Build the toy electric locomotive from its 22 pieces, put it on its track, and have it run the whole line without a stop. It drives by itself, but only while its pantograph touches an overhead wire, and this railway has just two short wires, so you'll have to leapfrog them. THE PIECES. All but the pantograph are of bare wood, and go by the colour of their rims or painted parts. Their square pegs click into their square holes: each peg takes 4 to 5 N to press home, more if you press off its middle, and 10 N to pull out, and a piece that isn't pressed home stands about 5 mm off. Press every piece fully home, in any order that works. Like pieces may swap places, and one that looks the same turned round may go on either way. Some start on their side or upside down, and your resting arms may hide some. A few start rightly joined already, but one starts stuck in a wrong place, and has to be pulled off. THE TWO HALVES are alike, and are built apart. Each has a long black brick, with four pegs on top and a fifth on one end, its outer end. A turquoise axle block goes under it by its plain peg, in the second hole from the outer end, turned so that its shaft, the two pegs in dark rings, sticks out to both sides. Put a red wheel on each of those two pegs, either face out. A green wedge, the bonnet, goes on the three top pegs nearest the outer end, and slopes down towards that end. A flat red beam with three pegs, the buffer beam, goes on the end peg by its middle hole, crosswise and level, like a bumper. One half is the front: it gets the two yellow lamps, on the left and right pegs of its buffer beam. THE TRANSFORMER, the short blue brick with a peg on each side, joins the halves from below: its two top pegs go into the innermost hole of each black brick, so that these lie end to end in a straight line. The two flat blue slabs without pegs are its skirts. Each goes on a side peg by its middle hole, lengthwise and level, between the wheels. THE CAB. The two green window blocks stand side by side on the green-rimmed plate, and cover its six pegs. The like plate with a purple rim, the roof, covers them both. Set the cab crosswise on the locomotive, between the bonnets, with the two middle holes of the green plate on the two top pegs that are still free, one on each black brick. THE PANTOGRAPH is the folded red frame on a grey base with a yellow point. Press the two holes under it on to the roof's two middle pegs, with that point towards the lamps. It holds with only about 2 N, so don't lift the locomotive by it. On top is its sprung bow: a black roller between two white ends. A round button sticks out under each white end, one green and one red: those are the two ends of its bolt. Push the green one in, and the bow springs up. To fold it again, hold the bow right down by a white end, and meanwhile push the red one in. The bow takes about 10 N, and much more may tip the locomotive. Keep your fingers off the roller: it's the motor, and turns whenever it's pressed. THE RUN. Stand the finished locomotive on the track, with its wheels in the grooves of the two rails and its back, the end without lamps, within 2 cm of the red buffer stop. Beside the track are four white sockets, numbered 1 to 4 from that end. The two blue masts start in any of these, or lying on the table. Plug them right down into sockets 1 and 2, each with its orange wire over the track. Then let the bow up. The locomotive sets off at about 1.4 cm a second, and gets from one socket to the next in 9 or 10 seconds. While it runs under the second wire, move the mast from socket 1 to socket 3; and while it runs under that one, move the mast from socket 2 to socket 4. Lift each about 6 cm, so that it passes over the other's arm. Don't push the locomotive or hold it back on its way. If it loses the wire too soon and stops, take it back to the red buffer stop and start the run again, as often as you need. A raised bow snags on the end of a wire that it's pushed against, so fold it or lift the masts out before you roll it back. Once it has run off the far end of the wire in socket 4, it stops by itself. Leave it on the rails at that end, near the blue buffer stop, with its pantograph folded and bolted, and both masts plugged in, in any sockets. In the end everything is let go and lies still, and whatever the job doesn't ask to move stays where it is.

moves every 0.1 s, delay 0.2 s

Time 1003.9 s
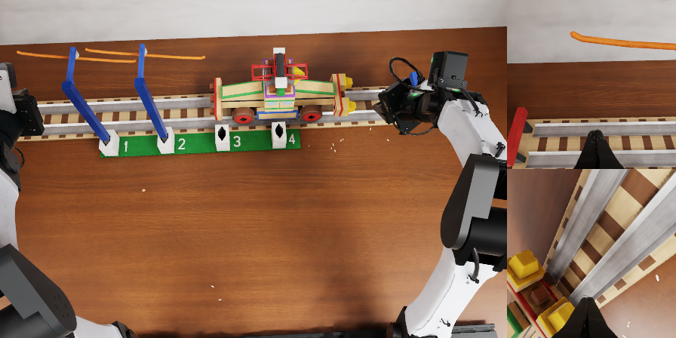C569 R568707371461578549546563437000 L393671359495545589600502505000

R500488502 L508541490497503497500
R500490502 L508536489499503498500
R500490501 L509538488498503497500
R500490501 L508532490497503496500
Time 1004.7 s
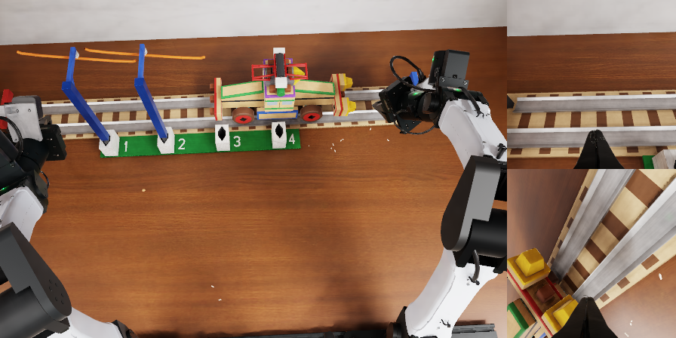C569 R568705372461577550546564438000 L395691355495546589600502505000

R500490501 L508518492498503497500
R500490501 L507513494498503497500
R500490502 L507513494498503497500
R500490502 L507513493499503497500
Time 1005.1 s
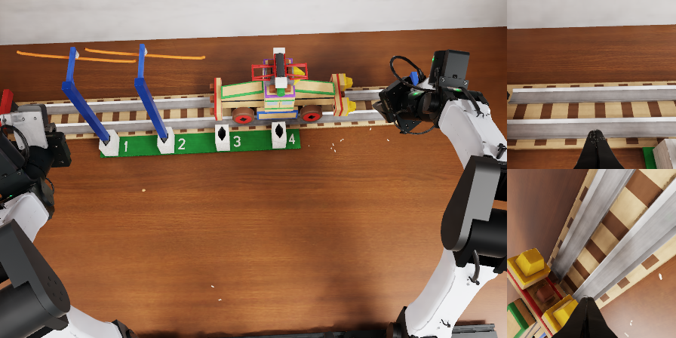C569 R568705372461577550546564438000 L396695354495546589600502505000

R500492502 L507516492499503497500
R500492502 L507515492498503497500
R500493502 L506512494498503497500
R500493502 L505508495499503497500
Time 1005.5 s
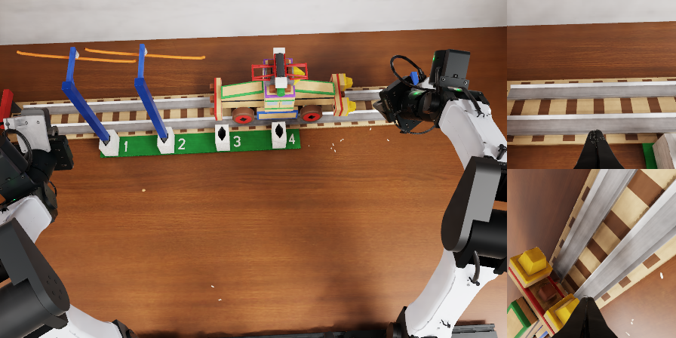C569 R568705372461577550546564438000 L397697353495546589600502505000

R500493502 L505507496499503498500
R500493502 L505508495499503497500
R500493502 L505507496499503497500
R500493502 L505507496499503497500
